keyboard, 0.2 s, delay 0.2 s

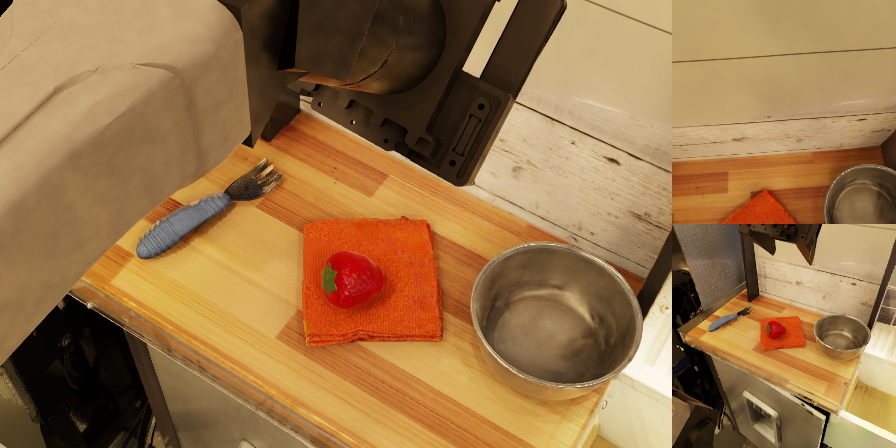R 45 403 364, 43 69 58, 80 1 -60, 74. Camera 605, 0 81 59, 100 0 0

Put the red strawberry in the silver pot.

> a20 f15 s14 k1 e1 j1
